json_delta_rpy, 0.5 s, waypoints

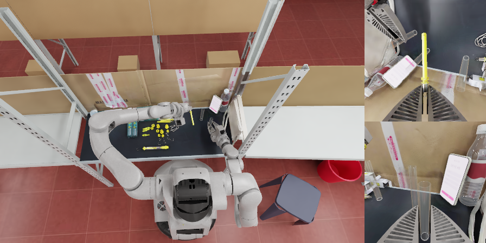R 518 -192 87, 87 24 -42, 26 -97 0, 20. L 572 -44 212, 48 -44 -76, 12 89 -44, 8. Camera -173 45 1453, 46 -2 -89, -5 -100 0

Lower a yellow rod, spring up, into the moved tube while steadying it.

{"right": {"position": {"x": 0.2, "y": -0.2, "z": 0.3}, "grip": 0.13}, "left": {"position": {"x": -28.2, "y": -71.6, "z": 34.4}, "rotation": {"roll": 2.1, "pitch": -25.0, "yaw": -25.4}, "grip": 0.02}}
